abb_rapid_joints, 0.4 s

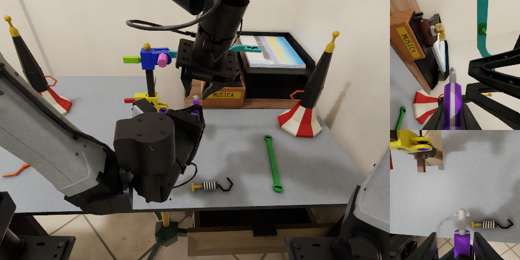R joints 52 96 96 -71 4 53, 237 -25 214, 25 21 -95, 0 -98 -22, 30. L joints -81 97 31 65 -60 -79, 205 -24 184, 94 -34 -1, -6 -18 98, 14. Camera -166 -14 465, 75 -2 -66, -1 -100 3
T_ROB_R: MoveAbsJ [52.1,96.2,95.8,-71.1,4.0,53.0], vmax, fine, tool0;
T_ROB_R: g_MoveTo 30.4;
T_ROB_L: MoveAbsJ [-80.5,96.7,31.1,65.3,-60.4,-79.3], vmax, fine, tool0;
T_ROB_L: g_MoveTo 14.2;

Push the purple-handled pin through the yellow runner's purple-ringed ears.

T_ROB_R: MoveAbsJ [52.7,96.0,103.3,-80.6,4.9,53.8], vmax, fine, tool0;
T_ROB_R: g_MoveTo 31.4;
T_ROB_L: MoveAbsJ [-80.5,96.4,31.5,65.2,-60.4,-79.1], vmax, fine, tool0;
T_ROB_L: g_MoveTo 0.0;
